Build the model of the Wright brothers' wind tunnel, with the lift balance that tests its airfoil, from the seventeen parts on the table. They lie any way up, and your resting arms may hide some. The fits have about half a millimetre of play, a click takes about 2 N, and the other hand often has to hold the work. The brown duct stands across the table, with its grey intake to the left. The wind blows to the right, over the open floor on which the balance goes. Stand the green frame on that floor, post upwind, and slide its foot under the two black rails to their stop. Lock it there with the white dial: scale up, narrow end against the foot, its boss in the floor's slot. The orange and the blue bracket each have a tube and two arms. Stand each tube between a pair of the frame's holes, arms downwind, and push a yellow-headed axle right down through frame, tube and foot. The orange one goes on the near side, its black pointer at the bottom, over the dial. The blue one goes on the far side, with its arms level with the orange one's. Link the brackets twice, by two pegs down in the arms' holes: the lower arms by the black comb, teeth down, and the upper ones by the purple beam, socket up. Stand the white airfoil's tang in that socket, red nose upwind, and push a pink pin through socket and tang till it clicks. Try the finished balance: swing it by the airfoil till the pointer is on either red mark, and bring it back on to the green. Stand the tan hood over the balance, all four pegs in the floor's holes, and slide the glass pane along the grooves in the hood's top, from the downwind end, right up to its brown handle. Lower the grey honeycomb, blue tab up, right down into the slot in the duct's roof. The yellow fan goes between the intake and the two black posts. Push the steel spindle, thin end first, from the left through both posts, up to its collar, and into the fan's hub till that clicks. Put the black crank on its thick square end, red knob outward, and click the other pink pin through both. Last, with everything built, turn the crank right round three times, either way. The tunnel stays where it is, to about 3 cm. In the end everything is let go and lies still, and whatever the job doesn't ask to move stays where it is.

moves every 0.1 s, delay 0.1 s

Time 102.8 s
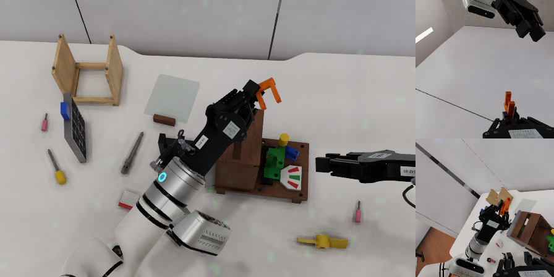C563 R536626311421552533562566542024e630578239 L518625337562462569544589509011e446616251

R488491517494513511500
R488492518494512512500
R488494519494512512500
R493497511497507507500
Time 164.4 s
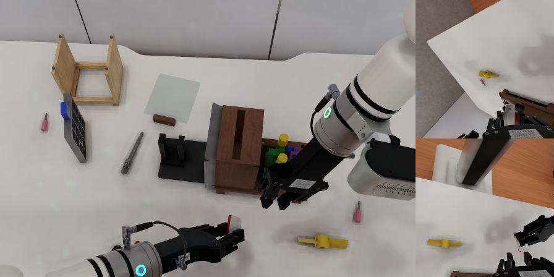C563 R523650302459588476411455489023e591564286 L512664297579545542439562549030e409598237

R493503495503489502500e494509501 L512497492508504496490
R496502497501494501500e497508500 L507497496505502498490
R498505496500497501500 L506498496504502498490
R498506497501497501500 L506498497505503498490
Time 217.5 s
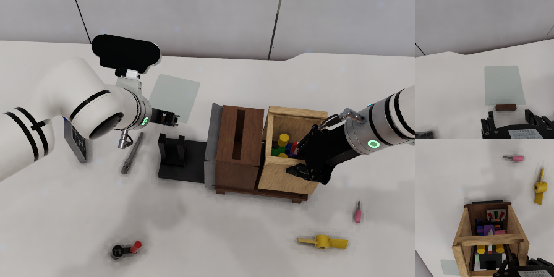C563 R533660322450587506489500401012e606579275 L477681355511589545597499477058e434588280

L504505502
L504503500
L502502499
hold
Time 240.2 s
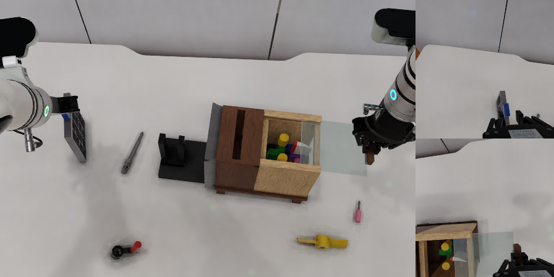C563 R565660329502600500599498487010e593571284 L439656344491586549598500518025e410583265

R494501501
R494500501
R495500501
R495500501
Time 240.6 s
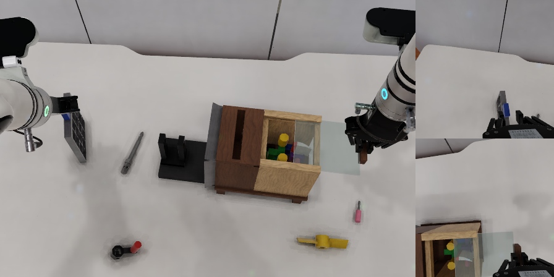C563 R563660330502600500599498488010e591571285 L439656344491586549598500518025e410583265

R494501501
R494501501
R494500501
R494500501
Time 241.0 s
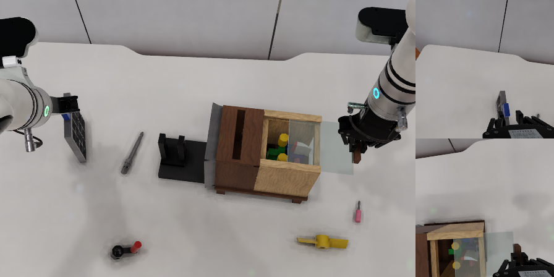C563 R560660330502600500599498487010e589571286 L439656344491586549598500518025e410583265

R495500501
R495501501
R494501501
R494500501
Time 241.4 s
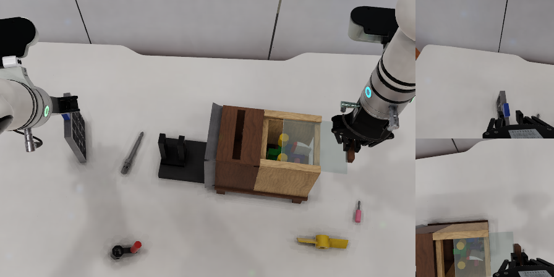C563 R558660330502600500599498487010e587571286 L439656344491586549598500518025e410583265

R494500501
R494500501
R495501501
R495501501
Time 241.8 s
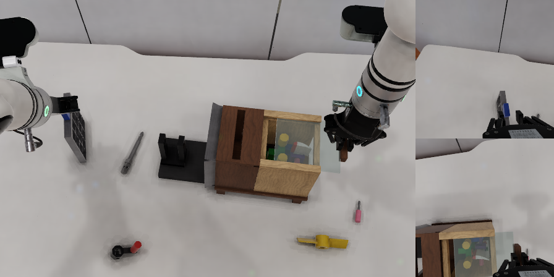C563 R555660331502600500599498488010e585571287 L439656344491586549598500518025e410583265

R494500501
R494500501
R494500501
R493501501
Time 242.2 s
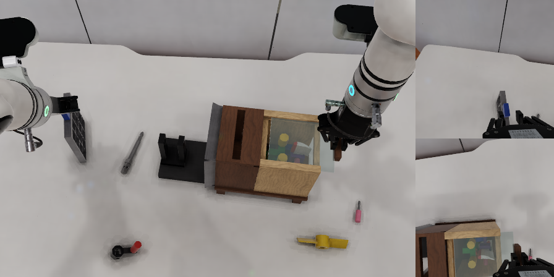C563 R553660331502600500599498487010e583571287 L439656344491586549598500518025e410583265

R494501501
R494500501
R494500501
R494500501
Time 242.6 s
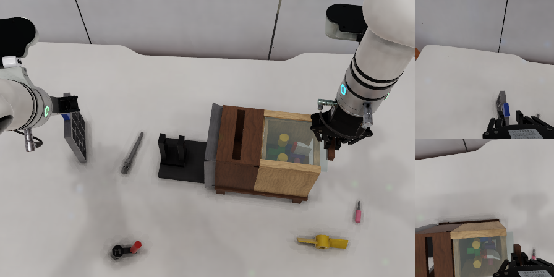C563 R550660331502600500599498487010e581571288 L439656344491586549598500518025e410583265

R495501501
R495501501
R495500501
R495500501
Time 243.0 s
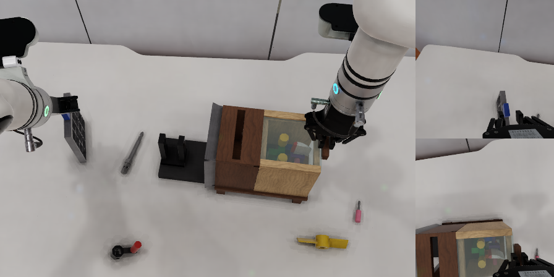C563 R548660332502600500599498487010e579571288 L439656344491586549598500518025e410583265

R498500500
R498500500
R498500500
R498501500
R498501500
R498500500
R498500500
R498500500
R499500500500500500514
R500500500500501500509
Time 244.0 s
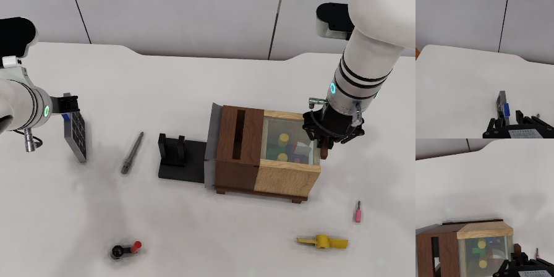C563 R548660332503600500599497487012e578571288 L439656344491586549598500518025e410583265

R500500500500501500506 L500505503
R502500499 L501510506
R502500499 L502512508
R503500500 L502510507
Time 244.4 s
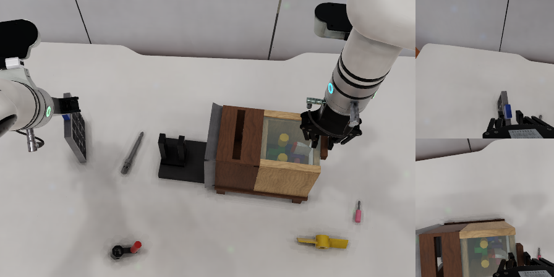C563 R547660332502600500599498487019e578571288 L439659346491587549598500518025e411584265

R503500500 L501507505
R503500500 L501506504
L501505504
L501505504
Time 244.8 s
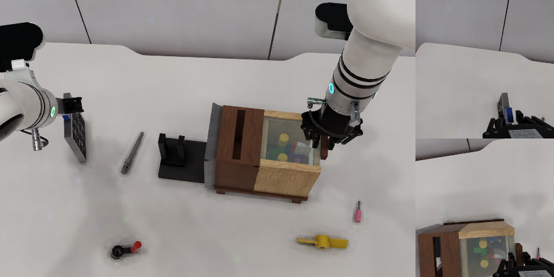C563 R547660332502600500599498487019e578571288 L439662348491587549598500518025e413585266

L500505505
L500504503
L501502502
L502501501
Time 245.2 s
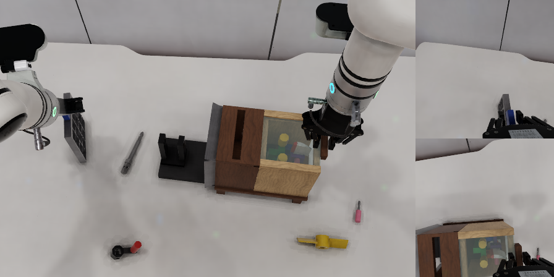C563 R548660331503600500599497487019e578571288 L439664349491587549598500518025e413586266

L501500501500501499493
L501500501500500499493
L498499501500499500477
L497499501500500501480
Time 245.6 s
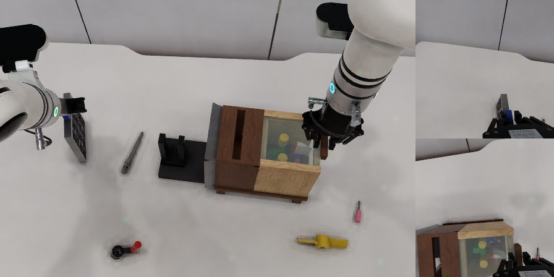C563 R548660332503600500599497486019e578571288 L439664349492587549598499518009e413586266

L499499501500500500491
L499499501500500500491
L500499500500500500491
hold
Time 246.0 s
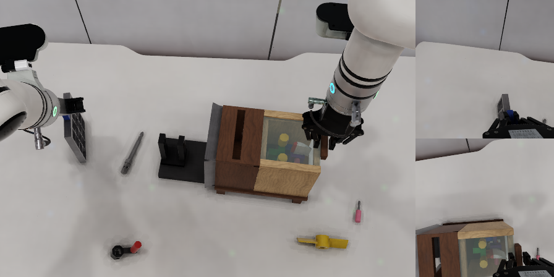C563 R548660332503600500599497487019e578570288 L439664349491587549598500518010e413585267

R499489500 L503488499
R498477500 L506476497500502500491
R498477498502495502500 L516472498500505500491
R502483495505491504500 L522474496500505500491
R506488493505492504500 L526476495500506500491
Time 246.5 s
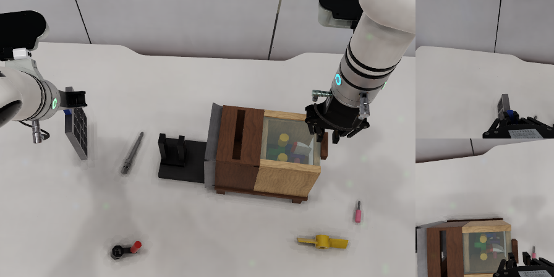C563 R548652330501600503600500494019e584568288 L445655347494587548599499513010e413581269

R508492493505492503500 L527478495500506500491
R508494491505491503500 L529479495500506500491
R510495490506491504500 L531479496501506500491
R507497495504495503500 L519486498501504500491
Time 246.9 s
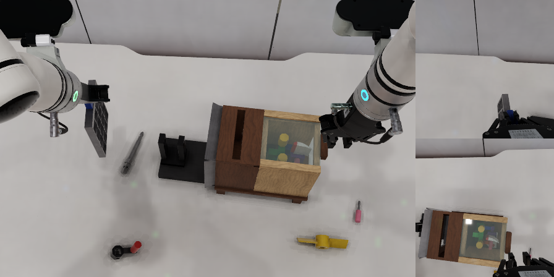C563 R551650326495599510600505507019e596567284 L456646345498587549600500505010e415578273

R507499494504496502500 L521488497500504500491
R505498491506492502500 L526485494500505500491
R509499488506491502500 L536481495500507499491
R507499494504495502500 L522489496500504499491
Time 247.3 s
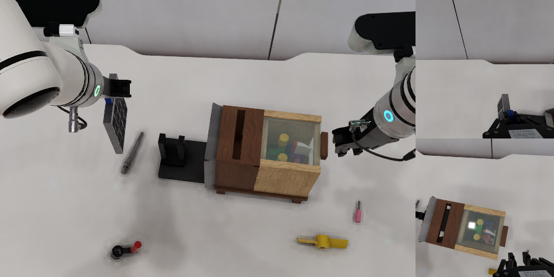C563 R554649323491598516598506518019e606568278 L466641343501588548600500498010e419575277

R507500494504495502500 L523489497501504499491
R506499492506492502500 L528487494500506500491
R509501488506492502500 L537483494500507500491
R506500493504495502500 L523489496500504500491
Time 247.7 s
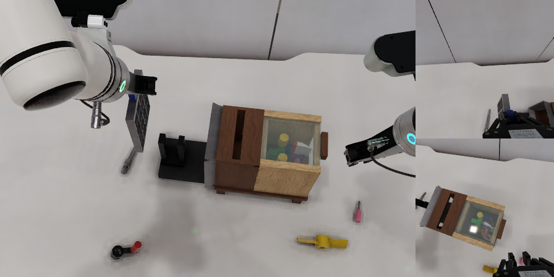C563 R557650319486597522596507528019e614569272 L476635342505587548600499492010e424573282

R506501493504495501500 L523491496500503500491
R506500492506492502500 L528489494
R509502488507491502500 L537485493500503499491
R507501494504496501500 L523491496
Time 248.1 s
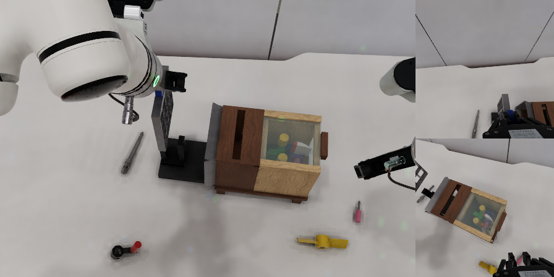C563 R560650316482594527592506539019e620569264 L487631340506587548599499489010e432570286

R506501493504496501500 L522493496
R506500492507493501500 L528491494
R510503487507492501500 L538488493
R506501493504495501500 L524493495
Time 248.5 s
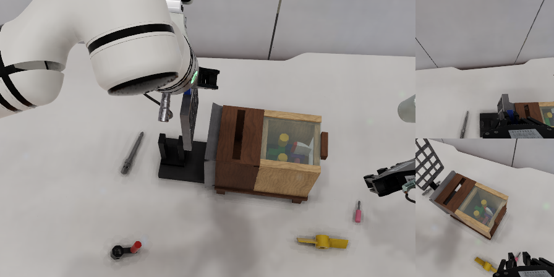C563 R563651312477592533587504549019e626569255 L497627339506587548599499489010e440567290

R506501494503497501500 L522495495
R504500494506495501500 L522497495
R506501492505495500500 L525496495
R505500494504496500500 L519497496
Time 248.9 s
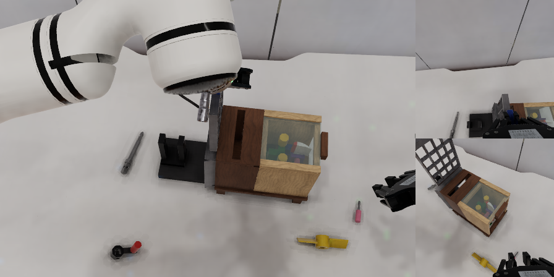C563 R566652309475590536584501555019e629569248 L506626338507587548599498489010e449565292

R504500496503497501500 L515497497
R502500497 L510498498
R500499499 L507502498
R498498501 L506505498
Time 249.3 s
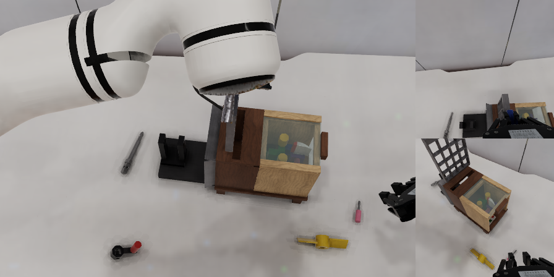C563 R567652308474589538582500557019e631568244 L510625337507587548599499488010e453565292

R497498501 L507505498
R498498501 L507504499
R498498501 L507504499
R498499501 L507504499
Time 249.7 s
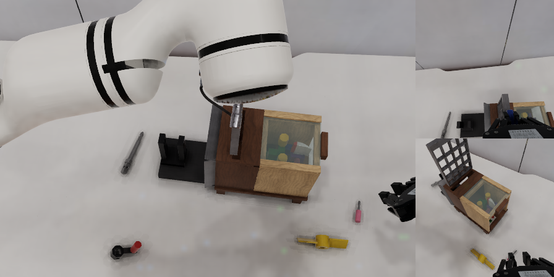C563 R567652308473589538582500557019e631568244 L512627337507587548599499489010e455566292

L506503499
L503501499
hold
hold
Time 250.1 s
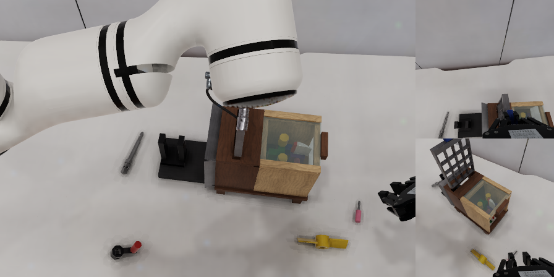C563 R567652308473588538582501557019e631568244 L514628336507588548599499488010e456566292

hold
L500500499501500501491
L499500498
L500502498
L499505500
L499506500
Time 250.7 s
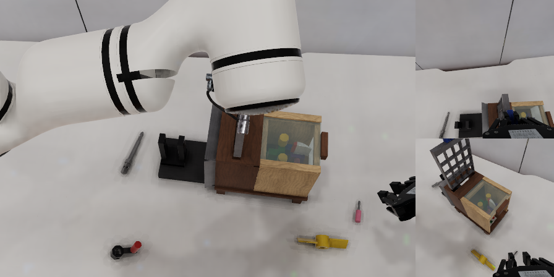C563 R567652308473588538582501557019e631568244 L514628336506587549599500488010e457566292

L500506500
L500506500
L499506500
L499507500
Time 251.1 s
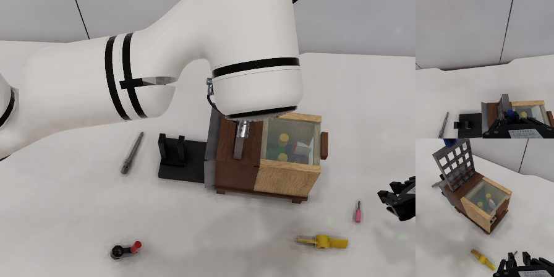C563 R567652308473588538582501557019e631568244 L514630336506587549599500488010e457567292

L499508500
L499508500
L499507499
L500507499
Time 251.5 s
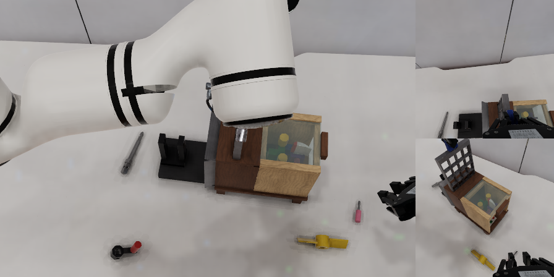C563 R567652308473588538582501557019e631568244 L513633336506587549599500488010e456569292

L500508500
L499508500
L499508499
L500507499
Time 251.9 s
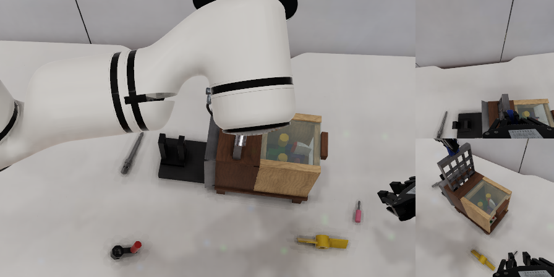C563 R567652308473588538582501557019e631568244 L513636336506587549599500488010e456570292

L500507499
L499508500
L499508500
L500508500
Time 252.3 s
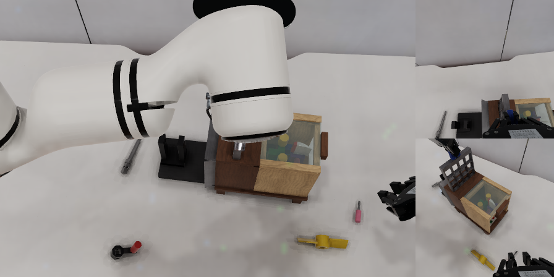C563 R567652308473588538582501557019e631568244 L514638336506587549599500488010e456572291

L500508500
L499507499
L499507499
L500508500
